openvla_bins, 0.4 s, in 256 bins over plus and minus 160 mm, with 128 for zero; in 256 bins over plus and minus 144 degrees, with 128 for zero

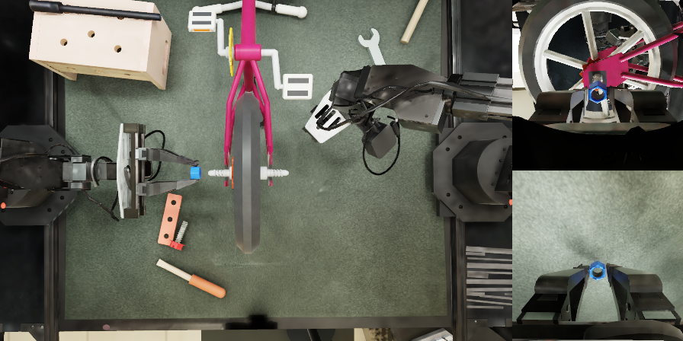R 137 -119 670, -7 -1 100, -71 71 -5, 19. L -103 4 525, 100 0 1, 0 -100 -5, 19. Camera 704, 1 -1 -100

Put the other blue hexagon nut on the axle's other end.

124 138 117 136 107 121 54 128 128 128 128 128 128 54
